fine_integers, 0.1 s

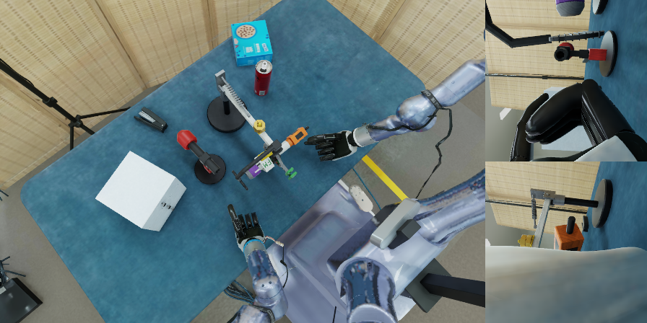R 347 -106 110, 87 49 3, 8 -8 -99, 39, tips -25 92 116, -43 121 140, -31 76 72, -48 78 65, -63 79 55. L 346 217 99, 100 2 3, 3 -3 -100, 46, tips 12 90 121, 31 126 141, 29 79 84, 44 75 72, 59 76 62. Camera 242 261 920, 22 -19 -96, -65 -76 0
34694,-10590,10979,-14390,7411,-9218,3897,-2494,9181,11627,-4280,12103,13971,-3052,7627,7221,-4758,7808,6519,-6273,7934,5477,34607,21731,9931,-12237,11562,-12281,4597,1186,8996,12100,3092,12597,14125,2855,7924,8382,4370,7461,7235,5893,7636,6190

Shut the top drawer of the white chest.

34198,-12340,11468,-14372,7437,-9239,4630,-2456,9236,11539,-4279,12090,13968,-3050,7628,7218,-4758,7808,6519,-6270,7936,5471,34586,21720,9928,-12236,11580,-12278,5420,1159,9059,12014,3092,12566,14120,2847,7924,8366,4370,7461,7234,5893,7635,6189
